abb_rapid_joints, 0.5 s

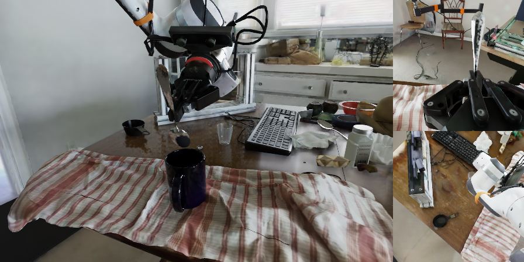R joints 5 51 -6 -78 -31 71 -33, 491 -153 204, -76 -54 -36, -59 81 3, 5. Camera 290 -533 337, 51 78 -37, 83 -56 -3
MoveAbsJ [5.0,51.1,-6.0,-77.8,-31.0,71.2,-32.6], vmax, fine, tool0;
g_MoveTo 5.5;

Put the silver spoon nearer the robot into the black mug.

MoveAbsJ [5.5,53.3,-7.5,-73.8,-33.1,67.9,-34.3], vmax, fine, tool0;
g_MoveTo 0.0;
